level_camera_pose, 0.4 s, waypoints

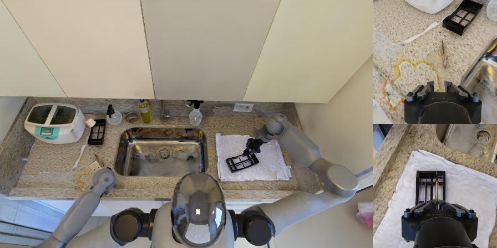R 359 1109 521, -34 93 -12, -34 0 94, 8. L -435 1132 419, -36 83 43, 76 0 65, 25. Camera 1183, 2 83 55, 100 -2 0
R590777380466593488466500594008 L391783355464583543576500565025

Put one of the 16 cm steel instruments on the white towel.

R610780402465594494481499598000 L391783355464583543576500565024
